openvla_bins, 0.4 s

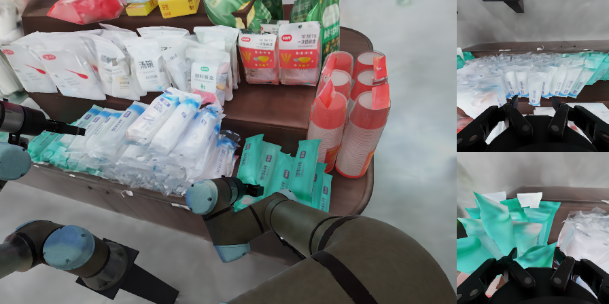R 60 115 854, 39 3 92, -91 -11 39, 88. L -505 -72 821, 33 9 94, -92 -19 35, 79. Camera 952, -16 -62 -77

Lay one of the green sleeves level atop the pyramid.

129 125 131 121 132 121 255 128 128 128 128 128 128 232
